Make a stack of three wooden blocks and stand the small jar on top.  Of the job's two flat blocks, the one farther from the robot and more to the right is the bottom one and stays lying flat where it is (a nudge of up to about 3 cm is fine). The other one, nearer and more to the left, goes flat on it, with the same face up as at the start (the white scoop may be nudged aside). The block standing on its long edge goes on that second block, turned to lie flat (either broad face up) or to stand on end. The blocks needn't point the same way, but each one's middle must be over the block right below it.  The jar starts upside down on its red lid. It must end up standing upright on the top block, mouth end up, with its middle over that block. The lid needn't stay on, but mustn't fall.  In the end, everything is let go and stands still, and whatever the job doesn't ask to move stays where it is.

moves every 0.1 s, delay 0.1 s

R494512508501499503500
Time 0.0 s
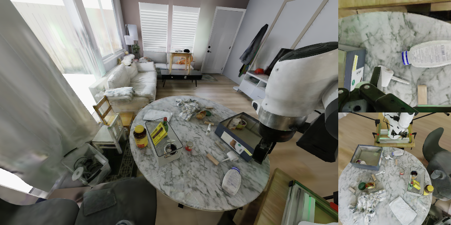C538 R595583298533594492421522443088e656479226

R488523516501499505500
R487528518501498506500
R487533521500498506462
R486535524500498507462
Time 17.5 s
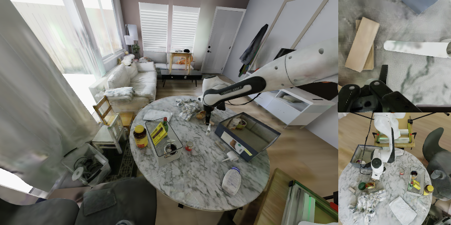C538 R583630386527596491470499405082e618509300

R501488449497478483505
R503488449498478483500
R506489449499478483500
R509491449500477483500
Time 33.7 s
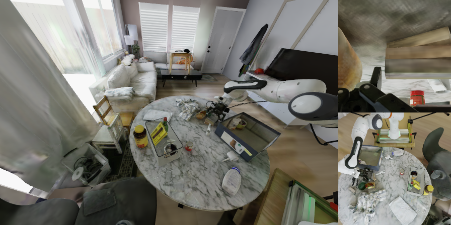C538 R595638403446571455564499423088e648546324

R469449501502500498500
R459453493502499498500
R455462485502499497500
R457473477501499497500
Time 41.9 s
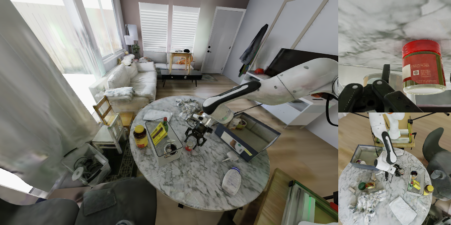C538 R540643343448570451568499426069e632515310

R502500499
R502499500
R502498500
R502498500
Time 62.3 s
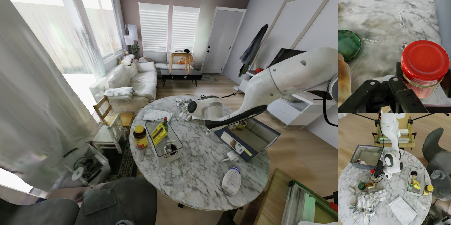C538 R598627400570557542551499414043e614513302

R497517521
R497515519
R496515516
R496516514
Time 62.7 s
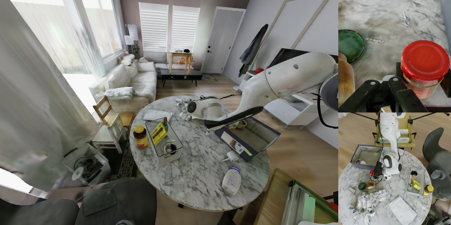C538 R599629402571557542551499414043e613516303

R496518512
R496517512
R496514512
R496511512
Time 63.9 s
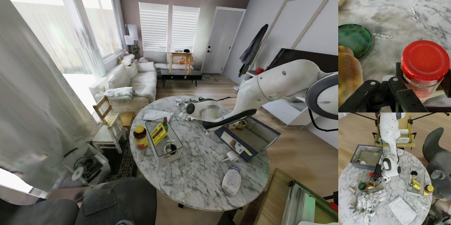C538 R598634406570557543553499415043e612521306

R500500498
R501500498
R502500498
R502500498
R502500498
R502500498
R501500498
R501500498500500501521
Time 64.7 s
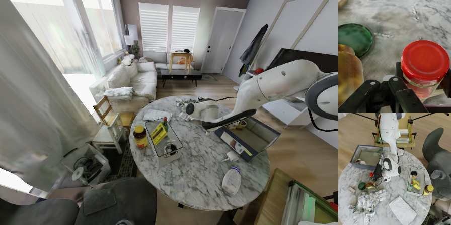C538 R597634406570557543553499415043e611521306

R501500498500500501521
R501500498500500501521
R501500498500500501514
R501499498500500501505
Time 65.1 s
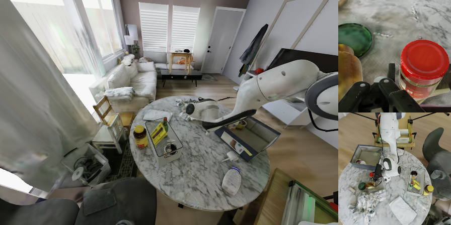C538 R598634406570557543553499415062e611521306

hold
hold
R500498499
R500497499
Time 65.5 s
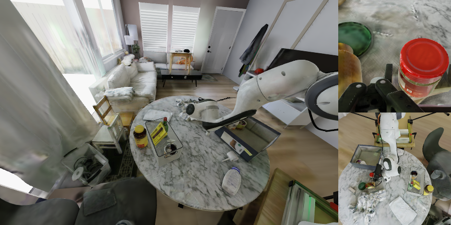C538 R598634406570557543553499415064e611521306

R501497499
R501498499
hold
R491491493
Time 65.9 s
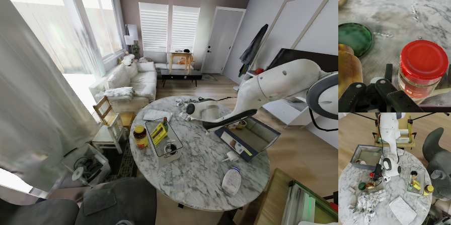C538 R598634406570557543553499415064e612520305

R482482488
R467467479500500500523
R457455472500500499523
R467462476500500498520
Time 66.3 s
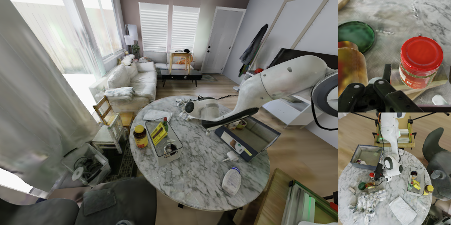C538 R591628402568559543553502415076e611517303

R480475483499500497511
R496489491499500496500
R504498497498501496500
R505501499498501496500
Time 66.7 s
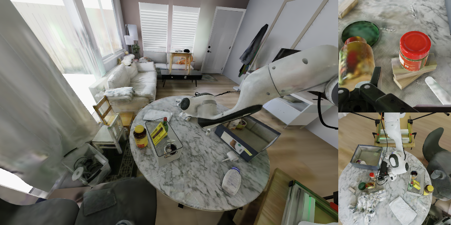C538 R585621398568559544553502415087e610513299

R503500500498500497500
hold
hold
R499502501
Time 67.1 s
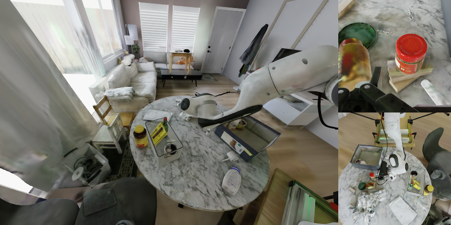C538 R586621398569558543553500415087e610513299

R498502501
R497502501
R497501502
R497501502
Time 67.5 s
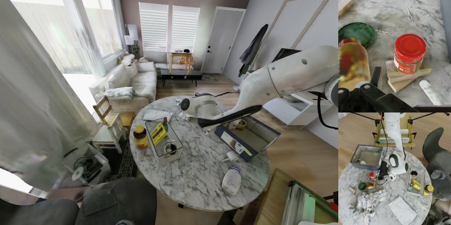C538 R586621397570558543553499415087e610514300

R497500502
R498500501
hold
hold
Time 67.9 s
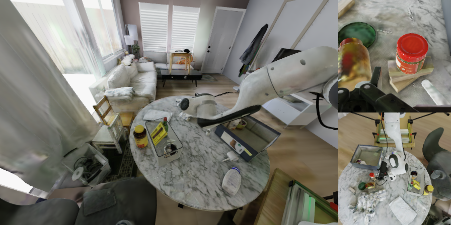C538 R586621398570558543553499415087e609514300

hold
hold
hold
hold
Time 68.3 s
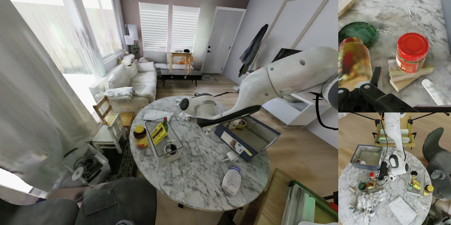C538 R586621398570558543553499415087e609514300

hold
hold
hold
hold
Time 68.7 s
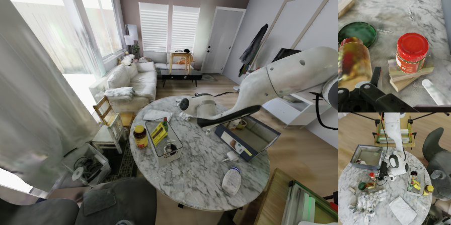C538 R586621398570558543553499415087e609514300

hold
hold
hold
hold
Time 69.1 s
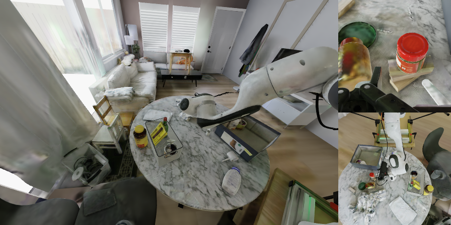C538 R586621398570558543553499415087e609514300

done
